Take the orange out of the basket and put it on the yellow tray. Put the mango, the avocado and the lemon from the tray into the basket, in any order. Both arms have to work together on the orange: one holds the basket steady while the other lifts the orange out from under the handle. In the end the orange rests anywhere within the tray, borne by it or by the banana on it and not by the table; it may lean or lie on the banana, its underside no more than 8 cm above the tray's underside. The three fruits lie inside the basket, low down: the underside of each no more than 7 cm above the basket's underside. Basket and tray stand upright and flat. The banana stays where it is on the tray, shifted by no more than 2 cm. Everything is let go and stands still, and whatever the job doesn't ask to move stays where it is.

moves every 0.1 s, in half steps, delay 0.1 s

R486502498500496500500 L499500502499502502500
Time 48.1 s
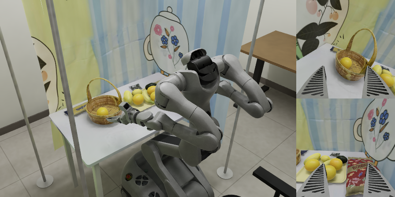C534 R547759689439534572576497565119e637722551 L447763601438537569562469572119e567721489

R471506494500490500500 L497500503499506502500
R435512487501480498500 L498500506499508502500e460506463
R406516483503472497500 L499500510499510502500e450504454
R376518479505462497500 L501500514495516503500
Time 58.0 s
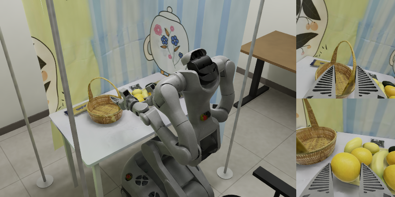C534 R481791662438559551562497579086e605760588 L448747624446523581576472558064e539736483

R497526510 L500494476e502468473
R499512507500502500520 L503494490
R502504507500502500520 L504494498
R502500507500502500513 L503494503
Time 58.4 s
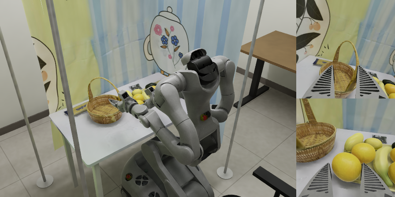C534 R480796663439560551562497578098e604760588 L447747619447523581576472558069e541731479

R503500505 L503492503
R503500505 L503492503
R503502505 L503492503
R502502504 L502496501
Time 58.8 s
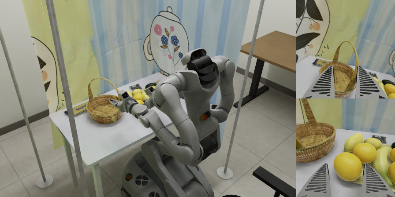C534 R481795663439560551563497578105e604760588 L447747619447523582576472558069e541731479

hold
hold
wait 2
R507488495
R512476489
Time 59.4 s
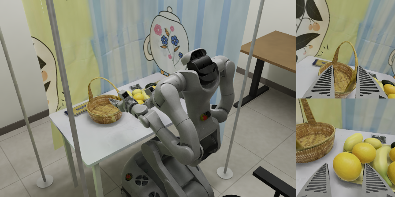C534 R481795663439560552563497578105e605760588 L447746620447522582577471557069e541731478

R510450485505490504500
R504426483509480508500
R466430515515462507500
R430442551521446510500
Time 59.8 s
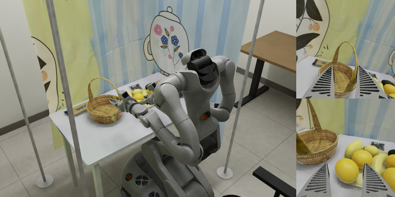C534 R481784662432556548556496583105e607760594 L447746620447522582577471557069e541731478

R411458582517440501500
R407478594512438489500
R419486601507448477495
R432484608506460468495
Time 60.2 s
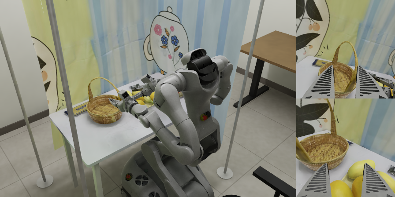C534 R464780674419556519516491598104e603759634 L447746620447522582577471557069e541731478

R449484593503466463490
R464478595504472461490e402350664
R491474597505476457490e412332637
R508460607509478455493
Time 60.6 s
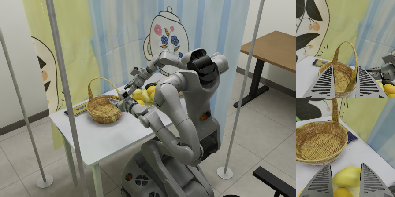C534 R457785686437577498487492599088e584736669 L447746620447522582577471557069e541731478

R543456607512476455493
R570458599515472455500
R576478583514476465500
R569496561514480475500
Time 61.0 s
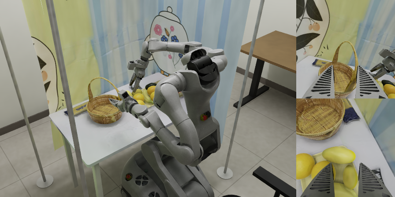C534 R470784703468595494466494594079e572709683 L447746620447522582577471557069e541731478

R545520531507488485500
R518524516502496494500
R506518505
R504512498
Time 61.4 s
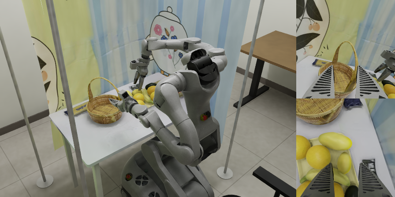C534 R477787710477597497459493591079e572703685 L447746620447522582577471557069e541731478

R504508495
R505508497
R505508497
R505506497
R503504497
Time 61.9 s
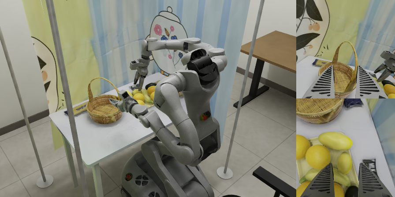C534 R477787710477597497459493591079e572704684 L447746620447522582577471557069e541731478

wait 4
R500508500
R497514500
R495532503494504500500
R490546505490506502500
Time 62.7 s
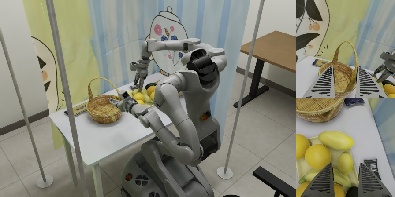C534 R477790710477597496459494591079e571705684 L447746620447522582577471557069e541731478

R489550501492504501505
R488550495494500500505
R490536494499500502490
R495526496500500500490
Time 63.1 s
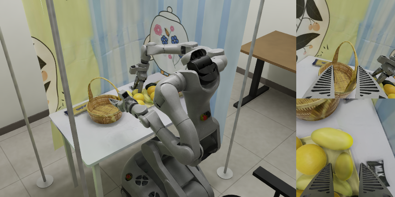C534 R475799710477597492461498592080e568709681 L447746620447522582577471557069e541731478

R495510496500500500490
R496502499500500500490
R497500500500500500490
R499500502500500500490
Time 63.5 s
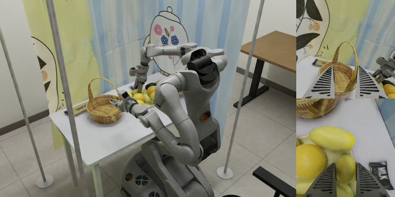C534 R475802710477597492461498592061e567711680 L447746620447522582577471557069e541731478

R499498502500500500490
R499498502500500500490
R499498502500500500490
R499498502500500500495
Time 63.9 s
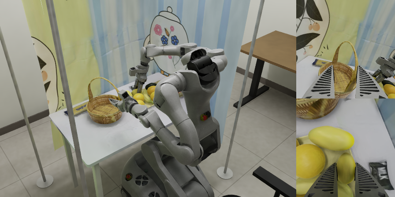C534 R475802710477597492461498592054e567711680 L447746620447522582577471557069e541731478

R500488500500500500495
R502478501500500500495
R500450503500500500505
R497428503
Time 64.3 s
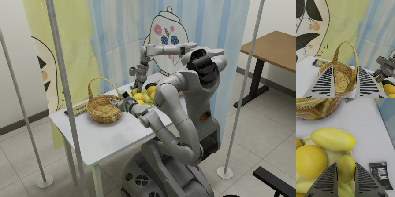C534 R475799709477597491460499592054e567709681 L447746620447522582577471557069e541731478

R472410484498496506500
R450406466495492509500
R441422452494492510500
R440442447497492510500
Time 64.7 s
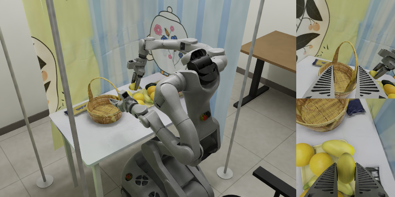C534 R469784705475596489456499590054e566703682 L447746620447522582577471557069e541731478

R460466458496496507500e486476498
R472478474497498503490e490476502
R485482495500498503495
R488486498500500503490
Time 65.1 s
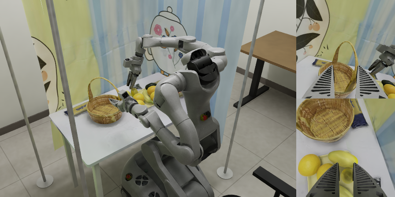C534 R463779697472595485454500589040e563700682 L447746620447522582577471557069e541731478

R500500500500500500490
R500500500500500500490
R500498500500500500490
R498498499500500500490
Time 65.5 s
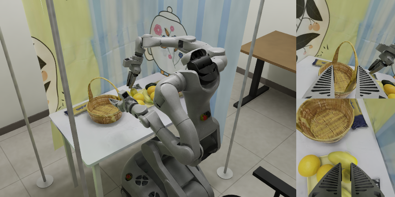C534 R462779697472595486453499588024e563699682 L447746620447522582577471557069e541731478

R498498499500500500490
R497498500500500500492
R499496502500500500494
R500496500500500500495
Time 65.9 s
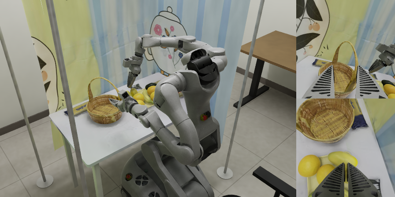C534 R462779697472595486453499588006e562699682 L447746620447522582577471557069e541731478

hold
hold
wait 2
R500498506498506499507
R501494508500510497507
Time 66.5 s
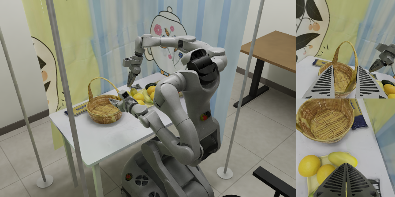C534 R462778697472595486454499589000e562699681 L447746620447522582577471557069e541731478

R502492510500512494522
R502492513500514494519
R508502515498518493538
R514510515498520490529
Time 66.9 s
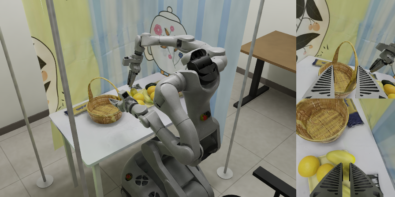C534 R463778700474596488462501592027e559697680 L447746620447522582577471557069e541731478

R521520515498524487540e478490489
R525528514499528486528e473492485
R520520517502532486516
R520518507501532483500
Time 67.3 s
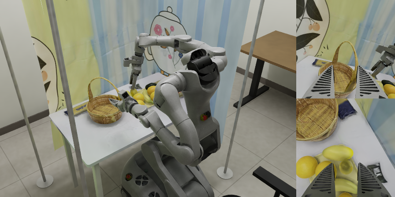C534 R468782704481598491479505598073e555696678 L447746620447522582577471557069e541731478

R514514496502522488500
R505508494502514494500
R504506493500506497500
R502508491
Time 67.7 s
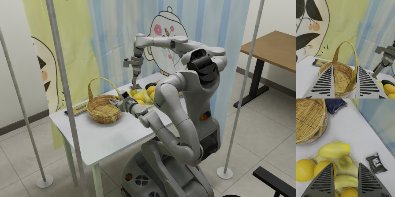C534 R470783705486599496494504600075e550696674 L447746620447522582577471557069e541731478

R501506493
R502506494
R502506494
R501504496
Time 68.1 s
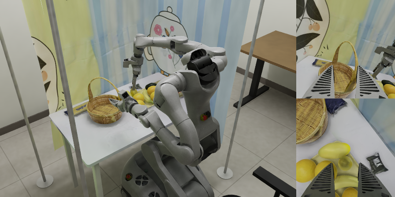C534 R470784705486599495494504600075e549697673 L447746620447522582577471557069e541731478

hold
hold
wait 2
R500508500
R497514500
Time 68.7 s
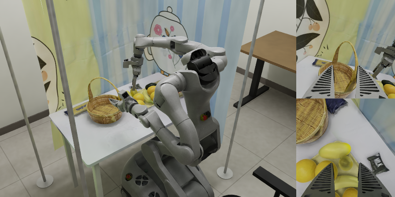C534 R470784704487599495494505600075e549697673 L447746620447522582577471557069e541731478

R496532502
R496548502
R496554502
R493548499
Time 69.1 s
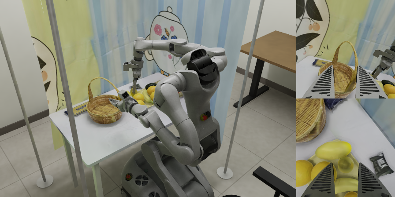C534 R470791704487599494495505600075e548700671 L447746620447522582577471557069e541731478

R493536499503500503495e498514493
R492526501503500503495e500508497
R497512503500500500490
R497502503500498500490
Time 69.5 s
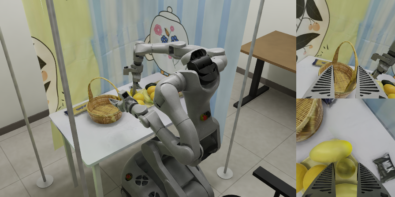C534 R470798704487599495495504600068e548704670 L447746620447522582577471557069e541731478

R493496502502498501490
R493494505502498501490
R495494506502500501490
R495494506502500501490
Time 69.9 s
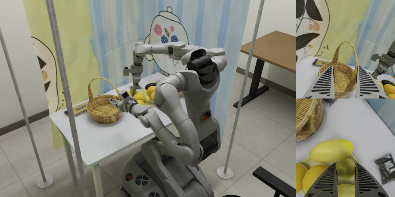C534 R470799703487599494495505600055e547704669 L447746620447522582577471557069e541731478

R496494505502500501495
R497494503502500501495
R499496504502500501495
R502500501500500500505
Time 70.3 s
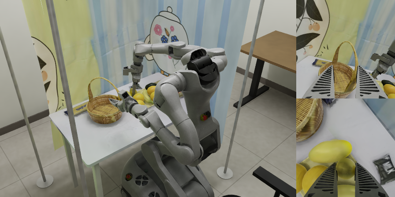C534 R469798704486599495494504600055e547704669 L447746620447522582577471557069e541731478

hold
hold
hold
hold
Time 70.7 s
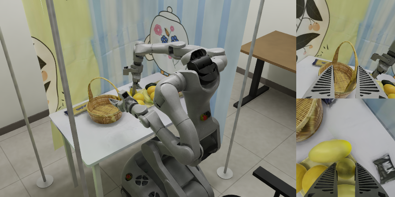C534 R469798704486599495494504600055e548703670 L447746620447522582577471557069e541731478

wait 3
R500488503
R500476503
R497448500499500504500
R497430500498498506500
R478410492494488516500
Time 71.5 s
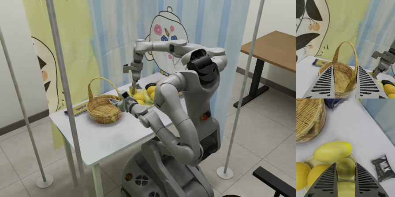C534 R469792704485599495493504600055e550701672 L447746620447522582577471557069e541731478

R457402476492480525500
R450420463492480528500
R455444451493484523500
R471474460495490515500
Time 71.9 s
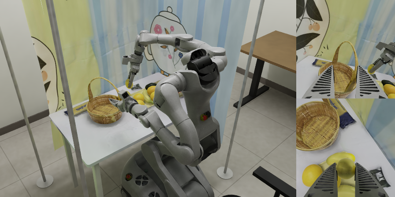C534 R461775698471595488480506598055e557695679 L447746620447522582577471557069e541731478

R483492470497494510500
R492500482498498506500e512498508
R498504490e505494504
R497496503
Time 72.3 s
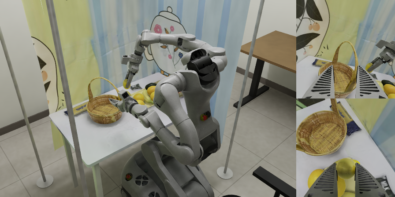C534 R458773693466593485477507597055e560696681 L447746620447522582577471557069e541731478

R497496500
hold
R496498499
R497498497
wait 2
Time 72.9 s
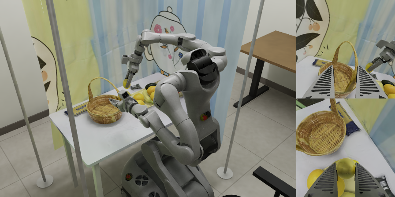C534 R458773693465593485477506597055e561696681 L447746620447522582577471557069e541731478

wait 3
R492498491499498502500
R487496481498496506500
R469492453495490515500
R459496434494486519500
R447506408491482526500
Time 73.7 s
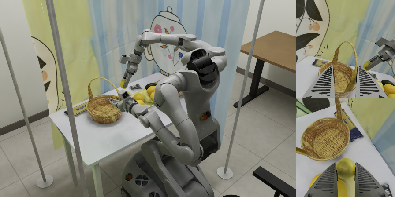C534 R452770687459590482471506596055e562698682 L447746620447522582577471557069e541731478

R439514390491480532500
R447552389492482530500
R455580396492484528500
R470600422493490520500
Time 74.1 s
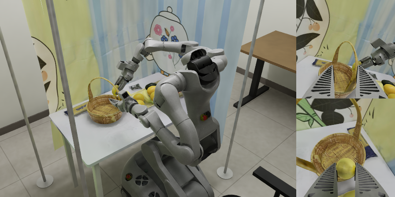C534 R439773667444578472458502591054e567710680 L447746620447522582577471557069e541731478

R481602445494494516500
R492590467496498507500
R496572480
R495548490
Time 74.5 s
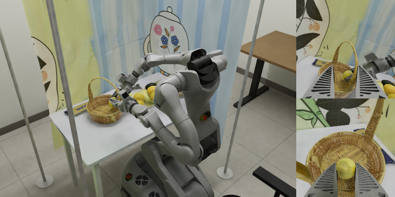C534 R435789657437571468455501589054e571722676 L447746620447522582577471557069e541731478

R497534492
R500520494501500498520
R503514497501500498520e499512492
R504512498501498498513e501512493
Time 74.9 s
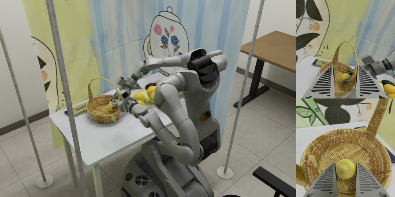C534 R433793657437571468455501589066e569725674 L447746620447522582577471557069e541731478

R507512495
R507510498
R504508501
R503508500
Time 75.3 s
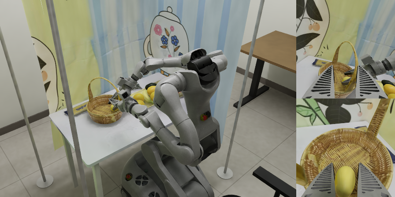C534 R434794656437571467454501589073e569726673 L447746620447522582577471557069e541731478

R503506500
R503504500
hold
hold
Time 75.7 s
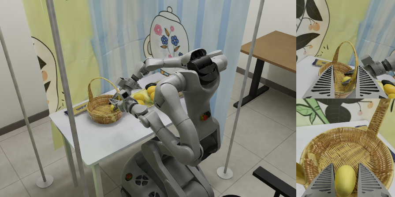C534 R434795656438571468454501589073e570726673 L447746620447522582577471557069e541731478

hold
R505486504
R510474506
R525440516503498497500
R536414526505498494500
R553404555518490482500
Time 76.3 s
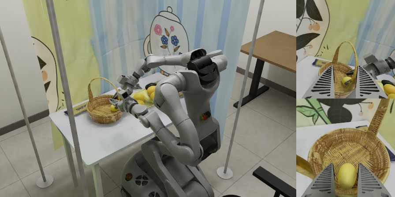C534 R439788657440573467453501588073e571722676 L447746620447522582577471557069e541731478

R570408578530484471500
R568428611537482472505
R568454624539480476505
R568474627537480479511e503434518
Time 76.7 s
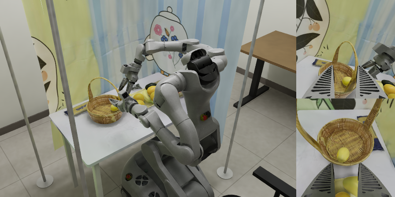C534 R454778673460589477443495582076e569704683 L447746620447522582577471557069e541731478

R568476624534478482510e511448515
R577490616527476481515
R577486619523474480510
R582486620517472480511
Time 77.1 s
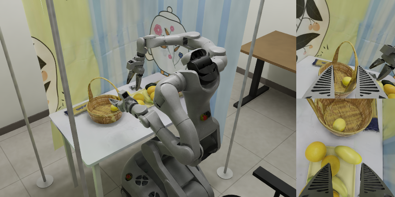C534 R471777697478597492429489569092e571694686 L447746620447522582577471557069e541731478

R583488615513472479507
R589502608508472478506
R593512600506470481500e499478502
R584528577502472486500e504488501
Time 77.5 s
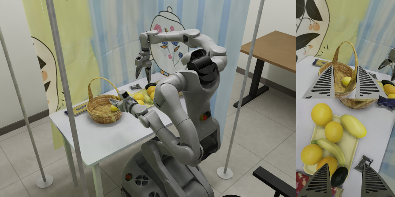C534 R491779719495600497415498553101e572690687 L447746620447522582577471557069e541731478

R560524562502476491500
R537530531501486496500
R522536511500494497500
R509522502
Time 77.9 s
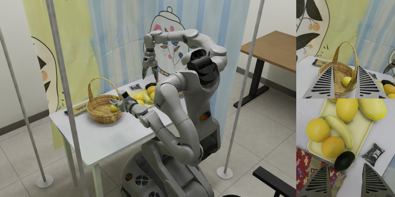C534 R502784729502600498409502542102e573690687 L447746620447522582577471557069e541731478

R504510501e497494500
Re496490499
R490490502
R492492501
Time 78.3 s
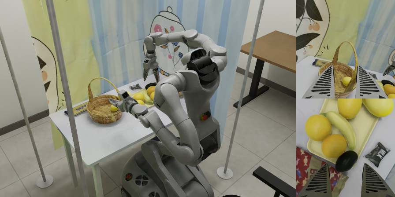C534 R503787729503600498409503542102e573691687 L447746620447522582577471557069e541731478

R494494500
R494494500
R496496499
hold
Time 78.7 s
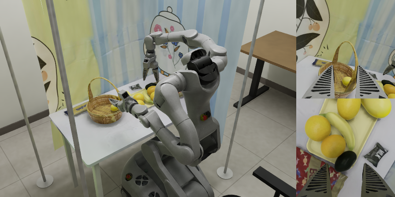C534 R502787730502600498409503541102e573690687 L447746620447522582577471557069e541731478

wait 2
R500506500
R500512500
R501534498506498500506
R507556495511496496506
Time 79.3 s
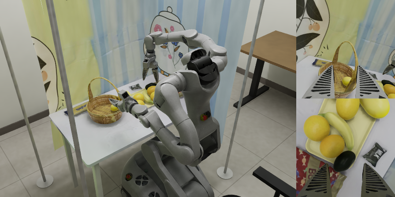C534 R501787730501600499409502541103e573690687 L447746620447522582577471557069e541731478

R510560498508500497505e502500501
R508558499e493506496
R496532505503500500490
R497524500501498498495
